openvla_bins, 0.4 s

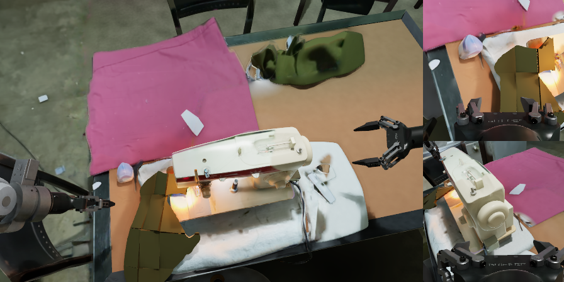R 364 13 739, -75 16 64, 30 -79 54, 102. L -295 169 778, 41 20 89, 91 -5 -41, 67. Camera 948, 0 -46 -89

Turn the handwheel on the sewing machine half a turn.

99 120 138 115 104 84 255 127 127 128 129 127 129 176
